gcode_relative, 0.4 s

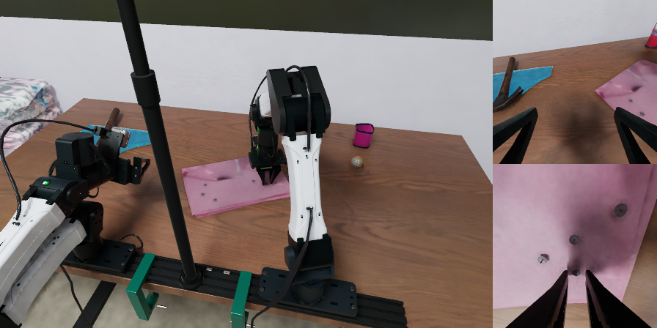R 349 -114 22, -1 -1 -100, 37 -93 0, 22. L 219 236 152, 93 -9 -35, -12 -99 -8, 91. Camera -356 -195 655, 76 16 -63, 20 -98 0

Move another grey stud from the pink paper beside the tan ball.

T1 G91 G1 X-2.4 Y-0.2 Z-10.7 A-0.6 B1.7 C0.0 S16.6
